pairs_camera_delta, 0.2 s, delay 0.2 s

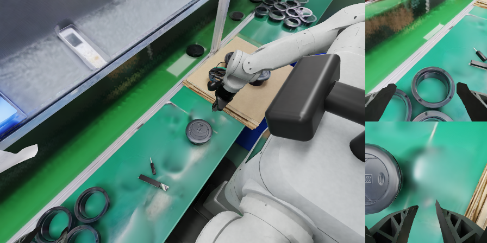R 143 -61 773, -23 47 85, 31 -80 52, 28. L -363 300 464, 0 -36 93, 100 1 0, 82. Camera 755, 0 -48 -87

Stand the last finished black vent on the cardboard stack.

R: position x=-50 y=+41 z=-19 rotation rx=+1.0 ry=+6.6 rz=-4.9 grip=+1 | L: position x=+0 y=+0 z=+0 grip=+1
